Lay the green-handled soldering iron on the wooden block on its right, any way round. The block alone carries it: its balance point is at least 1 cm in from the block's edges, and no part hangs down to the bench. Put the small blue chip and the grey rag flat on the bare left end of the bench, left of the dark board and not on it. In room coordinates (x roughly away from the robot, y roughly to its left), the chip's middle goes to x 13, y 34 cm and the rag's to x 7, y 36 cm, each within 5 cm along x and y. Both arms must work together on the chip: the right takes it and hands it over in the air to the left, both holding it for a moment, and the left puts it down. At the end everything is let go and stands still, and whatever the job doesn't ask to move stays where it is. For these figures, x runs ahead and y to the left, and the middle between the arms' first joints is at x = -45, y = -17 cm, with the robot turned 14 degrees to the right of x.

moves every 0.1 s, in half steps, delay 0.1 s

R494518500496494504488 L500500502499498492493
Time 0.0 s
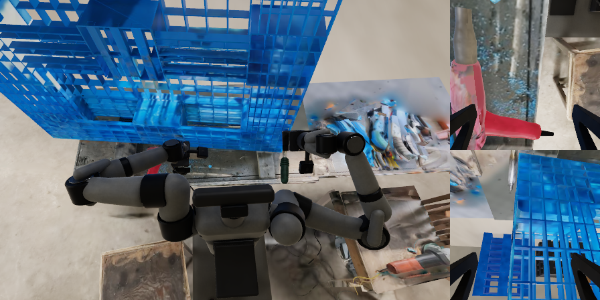C563 R562707369497582557400501493089e607704287 L453760366501600499508499400090e401673309

R488536499491488509488 L500500506499498484493
R480574501485476517481 L493500512500496468489
R470600500482466525487 L489502513497492456493
R464614497478460528481 L477504514496488452488e495470464
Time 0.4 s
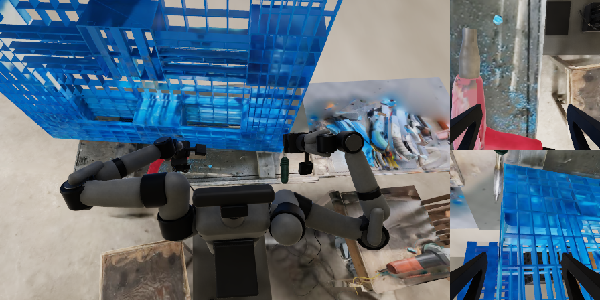C563 R558718370482585549402490481067e607707287 L455759368520598498508496400077e400671305

R462610497478458528488 L479504512496490448492e498480474
R462610499480458529483 L483496519498490446489
R460602501482458529489e468586552 L485498519496490446493
R441582508484470523494e480550549 L487504511494492445489
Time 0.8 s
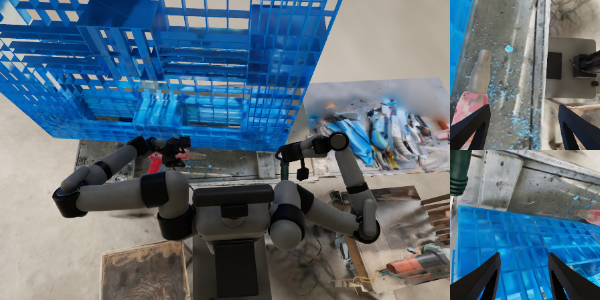C563 R552745369454586523416466459042e606715293 L453758372557582499512491401062e399669300

R423574510483480515500e500504550 L487504511494492445493
R401550509486502495500 L489502513494492443489
R393528512492520479500 L495502514494494443493
R387522504488522471500 L499504512494494443489
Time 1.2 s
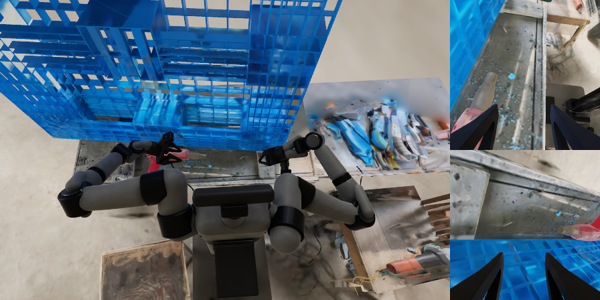C563 R534760370448585510420456460039e605717304 L449756375585553501512483402047e398677302

R387520508490526471500 L499502514496494442493
R366512518492530471500e422584578 L497502514496494446493
R346508517492530473500e394606582 L497502512496494448500
R350504517495526480500 L501502508497496462500
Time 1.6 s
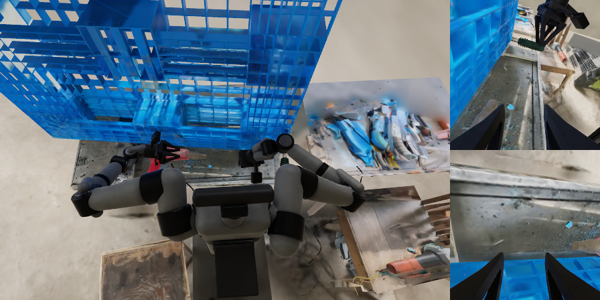C563 R511768369470595508406472481039e599717318 L448755378599516505509476403036e398691305

R374510525501526480500 L502504504498498476500
R398530525517520481500 L502502502501498488500
R415546516531512484500e422538518 L500500506
R439556516539508485500e447524506
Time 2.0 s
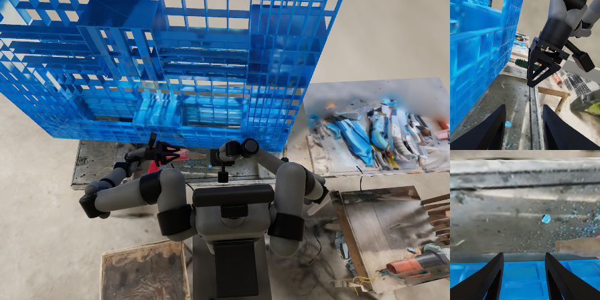C563 R488774374488597520401488496039e577733328 L448755379600500506506474404035e399699306

R459566517543504483500
R469542518535504491500
R472528504520502497500
R482514497508498501500
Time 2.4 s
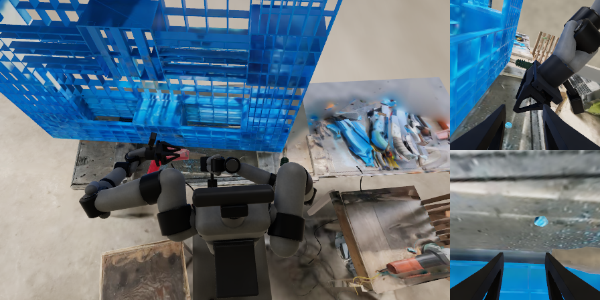C563 R482785378500589545400501499039e569738327 L448755379600500507506474404035e399699306

R490504497
R494498498
R494498498
R494498498
R494498498
R496498500
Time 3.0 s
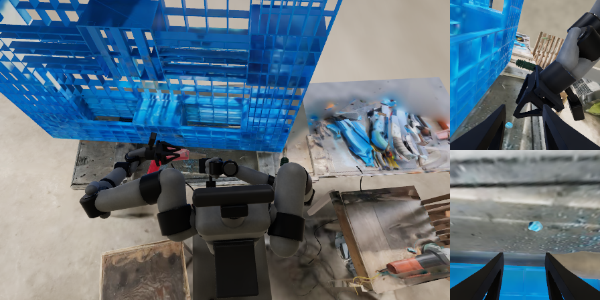C563 R481786378500588547400501498039e568739326 L448755379600500507507474404035e399699307

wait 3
R494516506
R487530513
R487540515
R487538515
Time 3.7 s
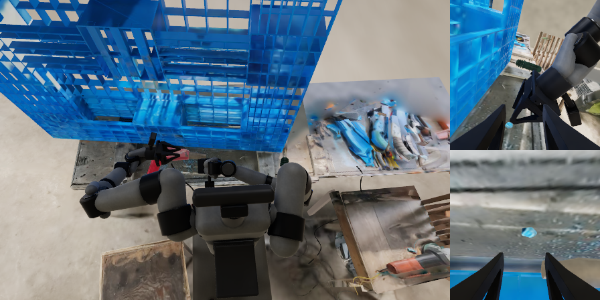C563 R478790379499588547400500497039e566740327 L448755379600500507507474404035e399699307

R493528510
R500520504
R502514504
R502512502
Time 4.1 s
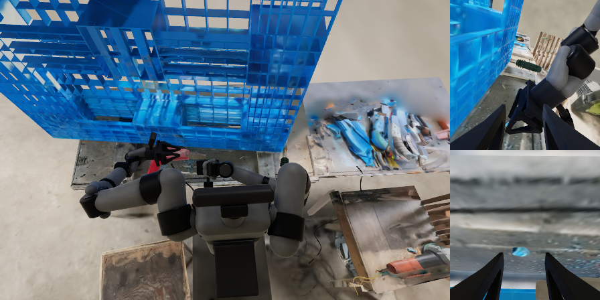C563 R477795380499588547400500496039e563741327 L448755379600500507507474404035e399699307

R502506502
R504506502
R504506500
R504506502
R504506502
R504506500
R504504500
R504504500
R508496503
R512486507
R507482509
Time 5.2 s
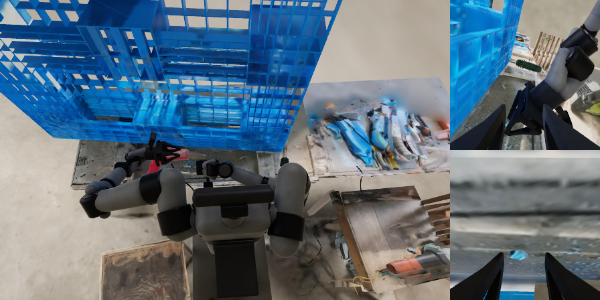C563 R477796380498588547400500497039e563741326 L448755379600500507507474404035e399699307

R506488506
R500494502
R500498502
R500502502
R500506500
R500506502
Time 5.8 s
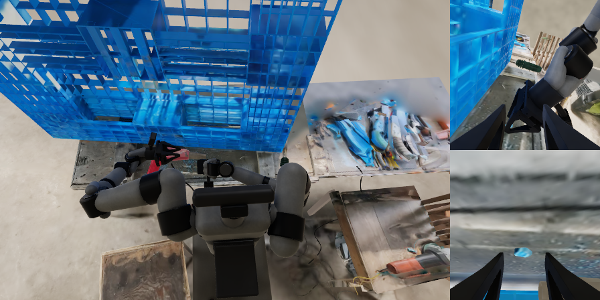C563 R477796381499589546400500498039e564741326 L448755379600500507507474404035e399699307

R500506502
R500504502
R502504502
R502504502
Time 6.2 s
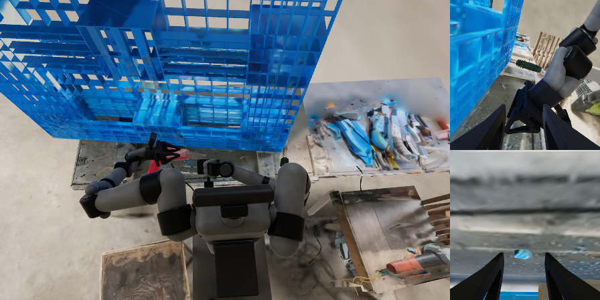C563 R477796381498589546400499497039e563741326 L448755379600500507507474404035e399699307

R502504502
R502502502
R502502502
R502502502
hold
R502502502502500498495
R502502502502500498495
R502502504502500498492
R502502502500500498492
R502500502500500498492
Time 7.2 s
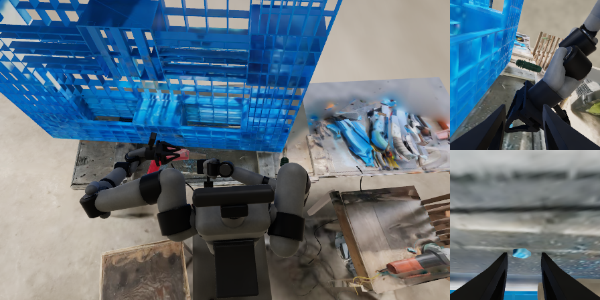C563 R477796381498588547400500497030e563741327 L448755379600500507507474404035e399699307

R502502500500500500492
R502502500500500500492
R504502500500500498492
R504502500500500498492
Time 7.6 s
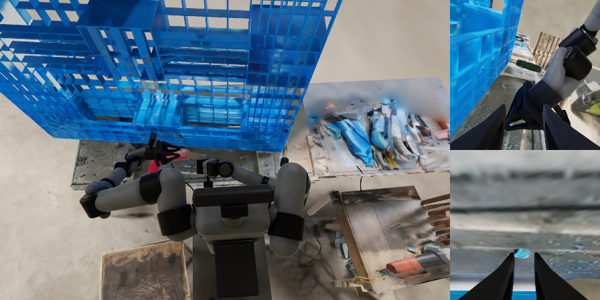C563 R477796381498588547400499497017e563741327 L448755379600500507507474404035e399699307

R504502500500500498493
R504502500500500500494
R504502500500502500495
R504502498500500500495
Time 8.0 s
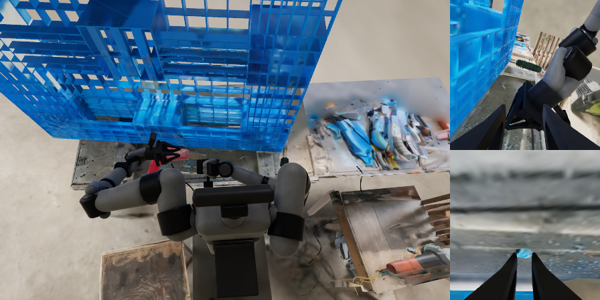C563 R477796381498588547400499497014e563741327 L448755379600500507507474404035e399699307

R504502500500500498506
hold
R502490496
R502478494
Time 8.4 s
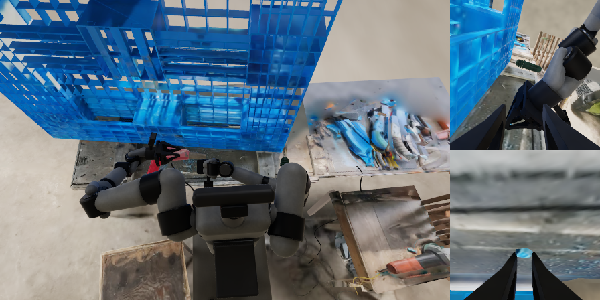C563 R477796381499588547400500498014e563741327 L448755379600500507507474404035e399699307

R497450490498500506500
R485424485495500512500
R470406494490500525500
R464402503485500537500
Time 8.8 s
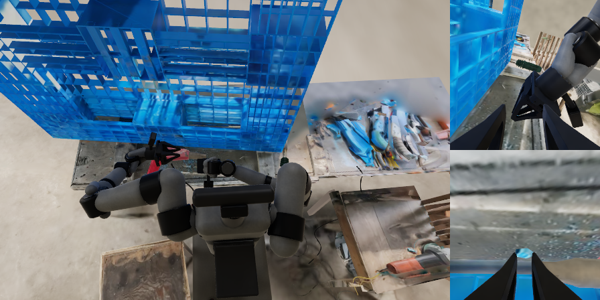C563 R477787378496590544400496499014e566740327 L448755379600500507507474404035e399699307

R461398515483502545500
R451398510480500551500
R449400510480500551500 L506500500
R447402508480502551500 L512500499
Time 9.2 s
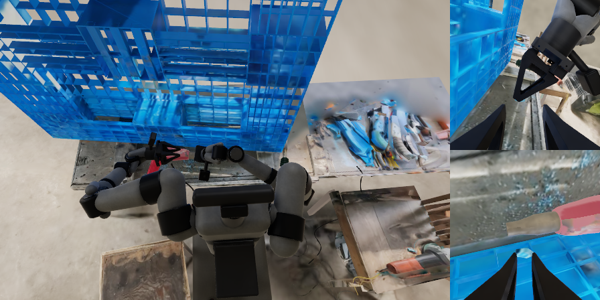C563 R470769381470590531406467504014e567739328 L448755379600500507507474404035e399699307

R444424504485500539500e483498517 L524500500
R440440500490500529500e474496520 L536498503
R452464496495498516500 L534500499
R460478495497498508500 L526498498
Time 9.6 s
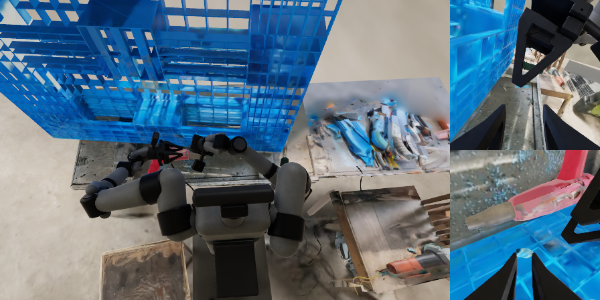C563 R462757383451584524415448510014e565739331 L451755380600500508507475404035e400699307

R474486494 L514498497
R486486497 L510500497
R492488497 L506502496
R492488497 L504502496
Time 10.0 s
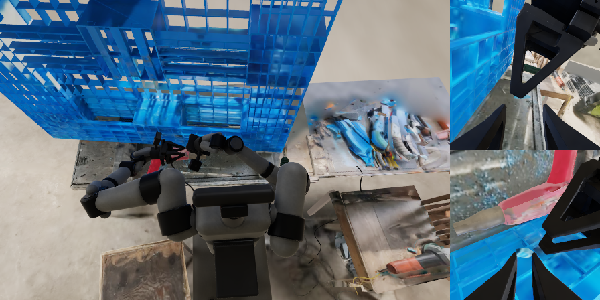C563 R459756382449583523416446510014e562739332 L453755380600500508507475403035e400699307

R492490497 L504500496
R496494498 L504500496
R498496500 L504500498
hold
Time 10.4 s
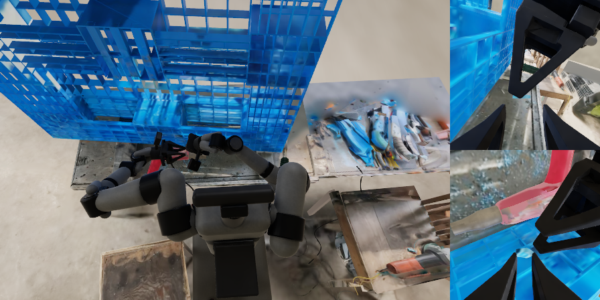C563 R458755382449583523417446510014e562739332 L454755380600499507507475403035e400699307

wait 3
L506502500
L512502501
L520502503500502500495
L524502504500502498495
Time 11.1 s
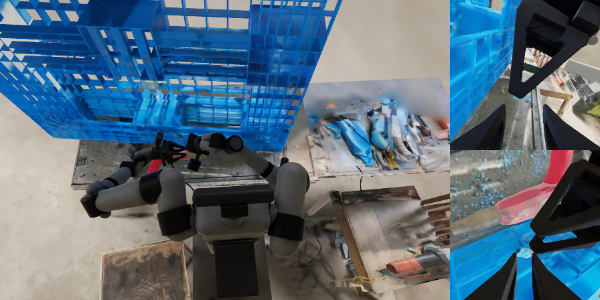C563 R458755382449583523417446509014e562739332 L455756380600500507507475404033e400699307

L522500506
L518502503
L510502501
hold
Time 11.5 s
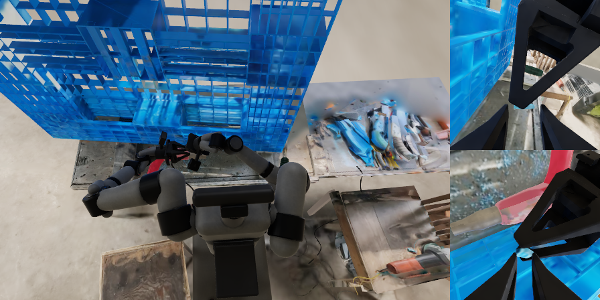C563 R458755382449583523417446509014e562739332 L459756381600499506506475404030e400701308

hold
hold
L500500500500500500495
L500500500500500500495
L500500500500500500492
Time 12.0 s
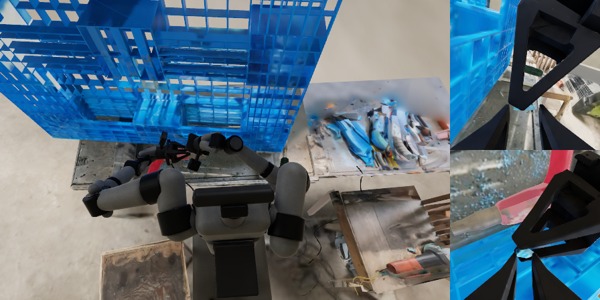C563 R458755382449583523417446509014e562739332 L459756381600499506506474403026e400701308

L500500500500500500492
L500500500500500500492
L500500500500500500492
L500500500500500500493
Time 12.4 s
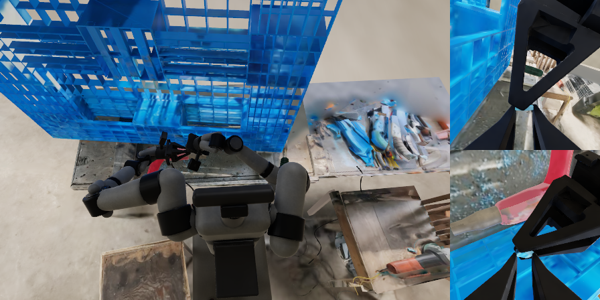C563 R458755382449583523417446509014e562739332 L459756381600499506506474404015e400701308

L500500500500500500494
L500500500500500500495
L500500500500500500495
L500500500500500500506
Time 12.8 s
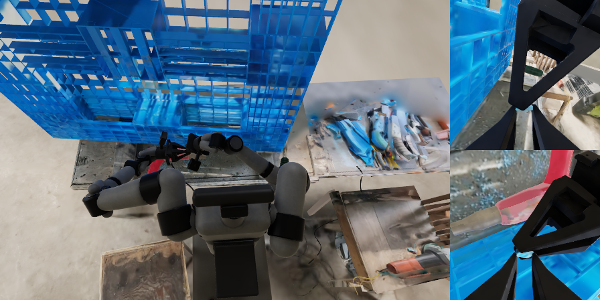C563 R458755382449583523417446509014e562739332 L459756381600499506506474404015e400701308

hold
hold
hold
R500500500500500500521
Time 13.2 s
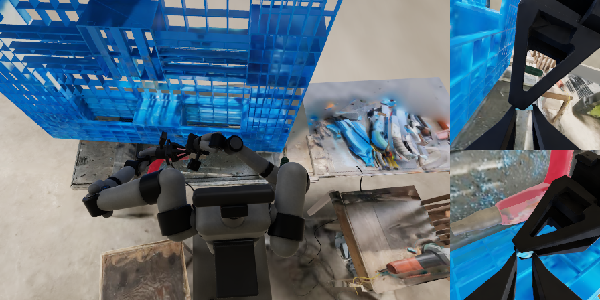C563 R458755382449583523417446509014e562739332 L459756381600499506506474404015e400701308

R500500500500500502521
R500500500500500500513
hold
hold
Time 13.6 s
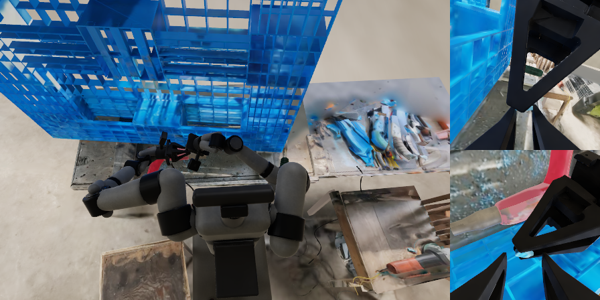C563 R458755382449583523417446509033e562739332 L459756381600499506506474404015e400701308

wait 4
R512496499500500500531 L488500499
R522490498500500500531 L476500498
R553488494502500498524 L444502500498488504500
R581490496502502494509 L414504502495478508500
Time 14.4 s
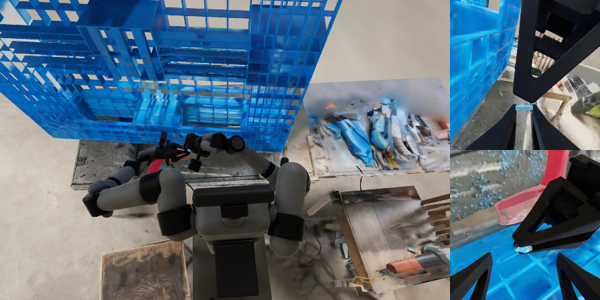C563 R460752381447582523417444509063e565738331 L457756380600499507506474404015e400700307

R605506488501502486500e590464479 L390508502493462514500
R616526476500500478500e600452471 L383512503491448517500
R630536478504502472500 L384512499489444519500
R630532480504504472500 L388512496487444517500
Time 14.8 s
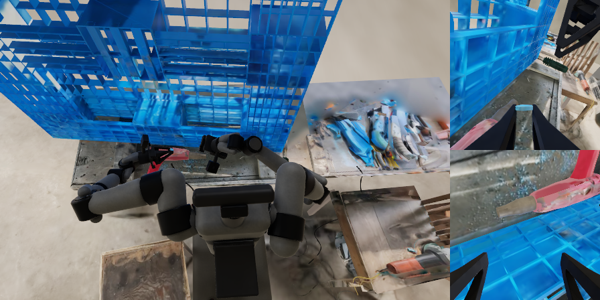C563 R480752379455586525413452508069e582728328 L437758382593509535536470412015e397691302

R629540469502502472500 L386510500489444517500
R638532482506502470500e594266501 L386508500491444517500
R648518501512504469500 L386508498489444517500
R640516500510506471500 L388508498489444517500
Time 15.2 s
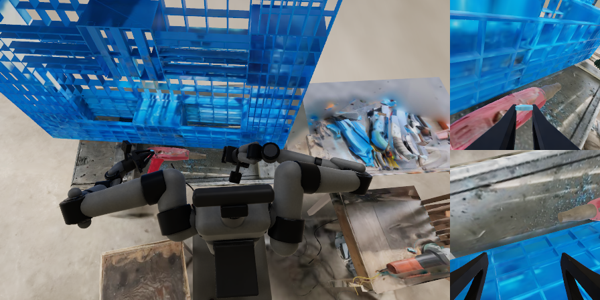C563 R506760372472592526405469508069e602696324 L414760382570524568571470437015e396681297

R633524486508504473500 L386506500489446517500
R632524484508502473500 L388502502491446517500
R632520484508502473500 L386502502491444517500
R630522482506502474500 L390506500489444517500
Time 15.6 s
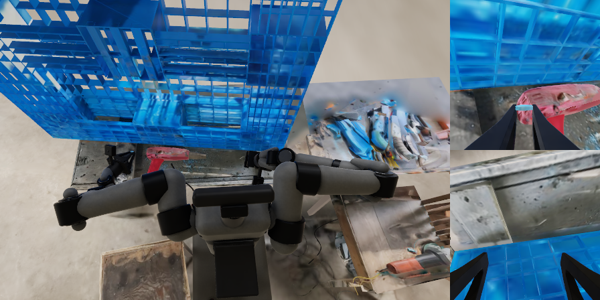C563 R532765370490594531401486510069e606675314 L391763382534536587593476473015e397675294

R624522481504502478500 L390508498487444517500
R617522485503500482500 L390504498489446515500
R605524486501500488500 L390504500489446515500
R593520489 L386506500489444517500
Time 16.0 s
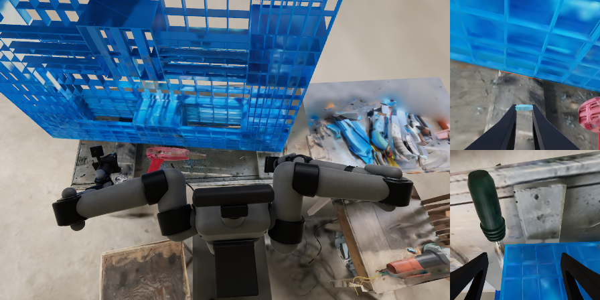C563 R555768367502594535401498510069e606664306 L369766381493547588598487515015e397674294

R563516489 L397512510493452516500
R545512489 L407524513495458514500
R521508492 L428552521495474508500
R509506493 L450580526498488502500
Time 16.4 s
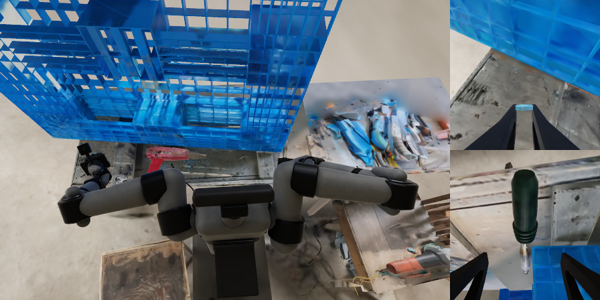C563 R566770367503593536401500511069e605659303 L348769383460549578589499546015e397682298

R504506494 L466598528
R504506494 L476606530
R504504494 L484590525
R502502496 L489576519
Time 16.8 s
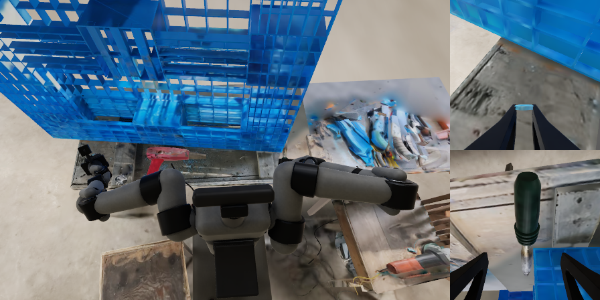C563 R567771366504594535401500510069e605659303 L339786389456549575587501550015e400701305

L495552512
L502536504
L502522502
L494512498
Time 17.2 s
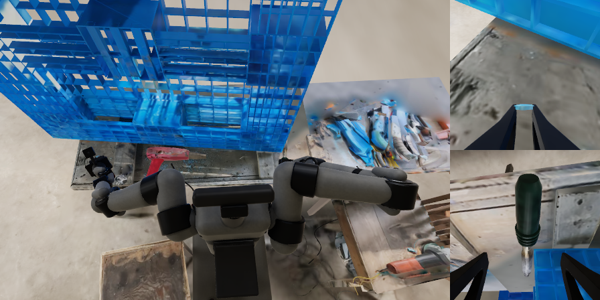C563 R567771366504594535401500510069e605659303 L338795391457549576587500549015e405712311

L498510494
L500510494
L500508494
L501508492
L500508494
L498506494
L500508494
L500508494
L500508494498498498522
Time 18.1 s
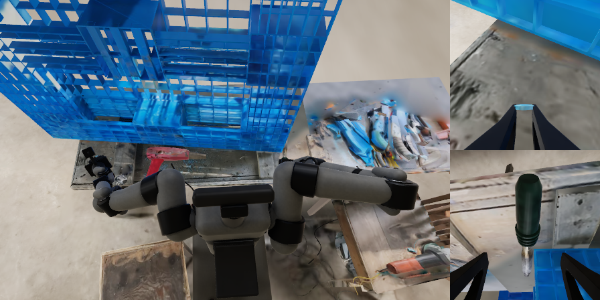C563 R567771366504594535401500510069e605659303 L337795392456548576587500550015e405713312

L500508494498500498522
L502506496498500498514
L504506498
L504506496
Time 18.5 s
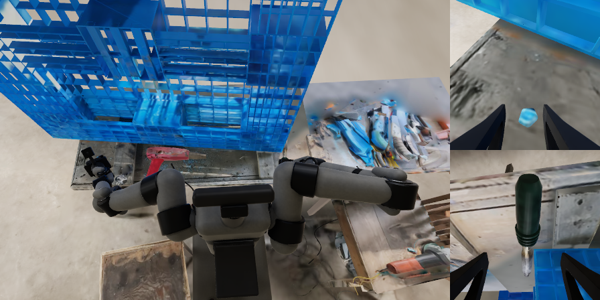C563 R567771366504594535401500510069e605659303 L337795391456549575586500550035e405713312

L504506496
L504506496
L502506498
L502506498
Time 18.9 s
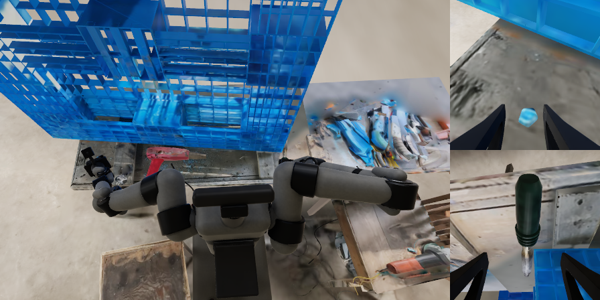C563 R567771366504594535401500510069e605659303 L337795391456549575586500550035e405713311

L506492494496504498516
L511482489492506497516
L516454479484510497519
L510424469480512497511
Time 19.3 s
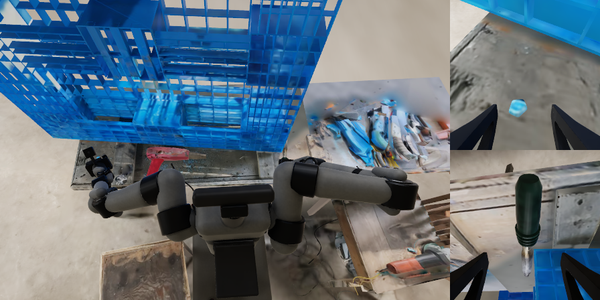C563 R567771366504594535401500510069e605659303 L341794389462554575589499546052e402707308

L525414460478516496509
L537412457482516497500
L554428444480516499505
L559440432480516501500
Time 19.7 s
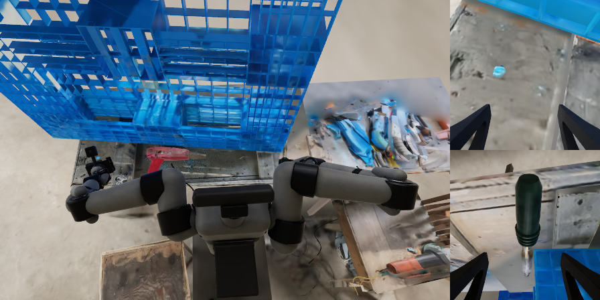C563 R567771366504594535401500510069e605659303 L353785379476570568594500533063e397686300

L571450431480516499505
L573450433480516499500
L567450441482516499500
L560452446484516499500
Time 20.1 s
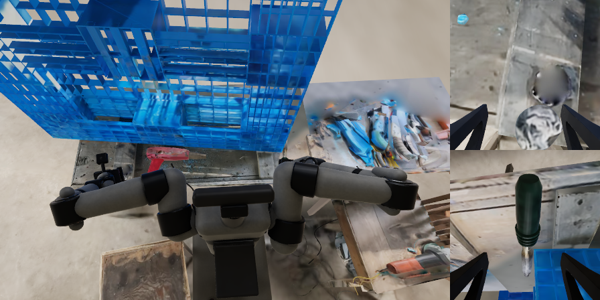C563 R567771366504594535401500510069e605659303 L372780362489582556598499521068e398668293

L539462465490510501500
L523470482496506502500
L502476500
L492482505
